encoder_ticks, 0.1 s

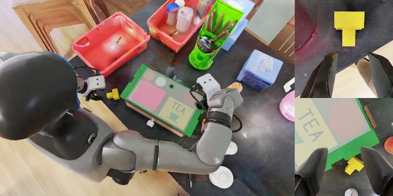R joints -60 -85 54 14 33 34 69, 282 -280 153, 15 32 -93, 81 -59 -7, 42. L joints -48 76 -83 -32 -67 27 16, 177 107 55, 29 -40 -87, -81 -59 0, 38. Camera -4 -202 809, 31 15 -94, 43 -90 -1
1362,1082,2657,2211,2423,2435,2828,42,1498,2917,1108,1680,1283,2356,2229,38

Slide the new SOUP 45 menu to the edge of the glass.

1350,1095,2647,2146,2421,2433,2806,48,1500,2920,1106,1679,1283,2356,2225,38
